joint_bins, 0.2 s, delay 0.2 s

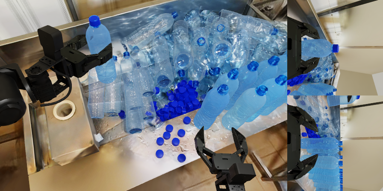R joints -27 -57 70 -113 -45 -19 -37, 510 -128 169, 94 34 -8, 34 -94 -1, 95. L joints -1 55 9 -128 68 34 23, 576 311 328, 97 -13 -20, -14 -99 0, 72. Camera 172 2 797, 47 19 -86, 38 -93 0

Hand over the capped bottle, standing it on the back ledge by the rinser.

128 132 128 131 130 128 124 254 128 127 129 132 127 127 127 86
